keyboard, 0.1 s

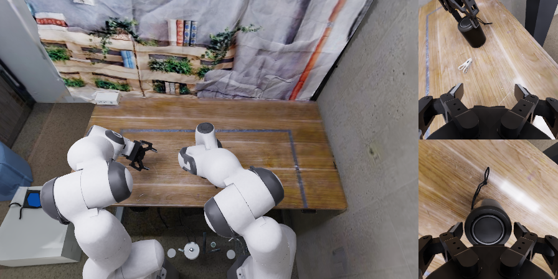R -2 1140 587, 1 100 0, -84 1 -54, 85. L -273 1097 588, 67 75 0, -34 31 -89, 85. Camera 1239, 1 84 55, 100 -1 0

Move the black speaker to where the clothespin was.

R> d1 f4
